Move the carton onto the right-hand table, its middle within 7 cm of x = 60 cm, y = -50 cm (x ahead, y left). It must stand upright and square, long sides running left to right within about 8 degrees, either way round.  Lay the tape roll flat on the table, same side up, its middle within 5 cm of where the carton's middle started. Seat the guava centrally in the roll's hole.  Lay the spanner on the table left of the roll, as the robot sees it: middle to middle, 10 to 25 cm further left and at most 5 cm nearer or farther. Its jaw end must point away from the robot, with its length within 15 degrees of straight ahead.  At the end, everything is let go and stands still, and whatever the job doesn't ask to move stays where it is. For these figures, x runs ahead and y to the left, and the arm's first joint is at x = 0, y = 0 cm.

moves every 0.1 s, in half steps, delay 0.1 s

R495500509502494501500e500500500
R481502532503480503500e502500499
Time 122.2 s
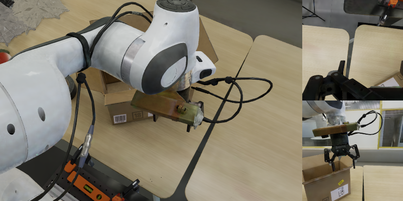C562 R512671322504597475408513538089e429571256

R460504566507458506500e503500497
R431508604512434507500e506500493
R404510634518414511500e506500491
R378510647519398513500e507502489
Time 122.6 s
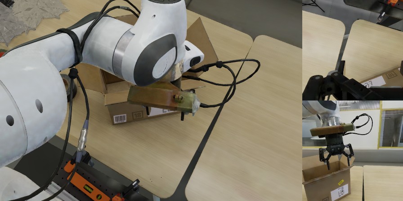C562 R506672331506598479402510517089e430571256

R354508649521388514500e509502488
R342506642522384512500e510502486
R335504628522384512500e509502484
R339500606520392510500e509502482
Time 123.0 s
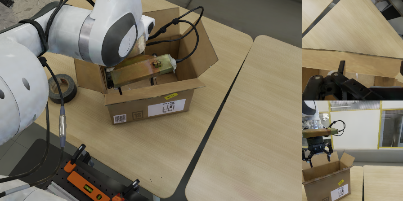C562 R484673354508599492407504463089e432571256

R354498583519404507500e507502481
R379496559517422507500e505502481
R416494536513444506500e503502480
R452494516509466505500e499502481
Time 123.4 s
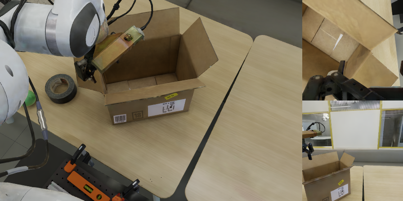C562 R463674368506600501434505425089e433571255

R480492507508482502500
R491492502508492502500
R494494500508496502500
R494494500507496504500
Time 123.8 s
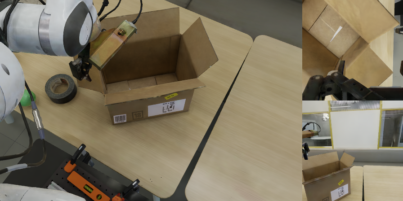C562 R460674369506600503441506419089e434571255

R494494498507496504500
R494494498506498502500
R499494498
R501498498
